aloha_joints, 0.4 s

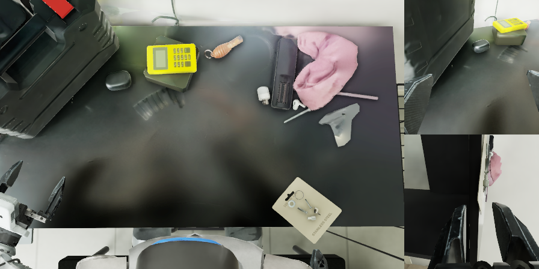R joints 53 -25 -3 32 -89 -25 -84, -9 -265 6, 98 10 -18, 18 2 98, 23. L joints 18 20 75 -38 -20 47 -83, 161 290 153, 90 -35 -28, -35 -94 4, 82. Camera 148 -3 881, 12 -1 -99, 0 -100 1
[0.312, 0.357, 1.301, -0.661, -0.355, 0.818, -1.451, 1.00, 0.917, -0.442, -0.058, 0.559, -1.552, -0.432, -1.469, 0.28]

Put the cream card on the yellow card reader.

[0.312, 0.357, 1.301, -0.661, -0.355, 0.818, -1.451, 1.00, 0.864, -0.423, -0.048, 0.615, -1.559, -0.425, -1.525, 0.29]
